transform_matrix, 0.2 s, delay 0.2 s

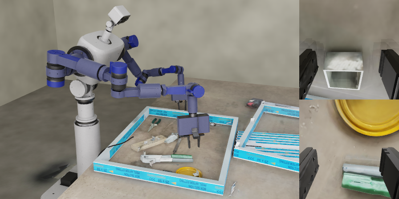R 736 -261 134, 10 -7 -99, -88 -48 -5, 39. L 484 445 22, 18 -32 -93, 87 50 0, 40. Base. Camera 1035 -1619 871, -34 88 -34, 93 36 0
right matrix: 0.469 -0.878 0.097 0.736 -0.877 -0.475 -0.068 -0.261 0.106 -0.054 -0.993 0.134; gripper: 0.039
left matrix: -0.462 0.868 0.180 0.484 0.806 0.496 -0.322 0.445 -0.369 -0.003 -0.930 0.022; gripper: 0.040
base: 0.000 0.000 0.000

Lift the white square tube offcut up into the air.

right matrix: 0.468 -0.878 0.098 0.736 -0.877 -0.475 -0.067 -0.261 0.105 -0.054 -0.993 0.134
left matrix: -0.461 0.869 0.181 0.485 0.807 0.495 -0.322 0.443 -0.369 -0.002 -0.929 0.018
base: 0.000 0.000 -0.001
